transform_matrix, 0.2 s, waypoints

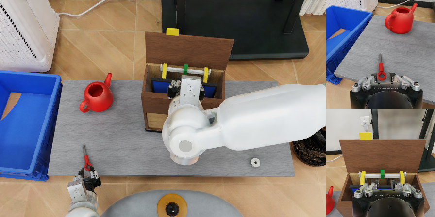R 513 -40 524, 79 -9 -61, -11 -99 0, 30. L 332 291 222, 68 21 -70, 29 -96 0, 27. Camera 84 27 1233, 43 0 -90, 0 -100 0
right matrix: 0.604 -0.112 0.789 0.513 -0.072 -0.994 -0.086 -0.040 0.793 -0.005 -0.609 0.524; gripper: 0.030
left matrix: 0.673 0.291 0.680 0.332 0.204 -0.957 0.208 0.291 0.711 -0.001 -0.703 0.222; gripper: 0.027

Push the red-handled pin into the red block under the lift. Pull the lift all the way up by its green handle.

right matrix: 0.602 -0.111 0.790 0.515 -0.070 -0.994 -0.086 -0.039 0.795 -0.003 -0.606 0.524
left gripper: 0.026
